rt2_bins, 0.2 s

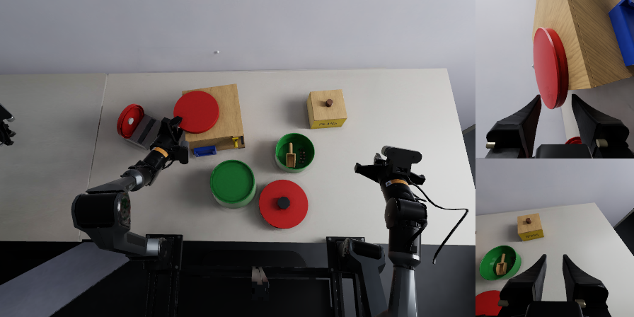R 244 -353 258, 75 -16 -64, -20 -98 1, 24. L 397 250 147, 85 -33 -42, -39 16 -91, 48. Camera -1 1 1031, 30 5 -95, 1 -100 -5

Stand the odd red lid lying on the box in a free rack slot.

0 128 128 128 128 128 128 193 133 127 128 128 128 128 128
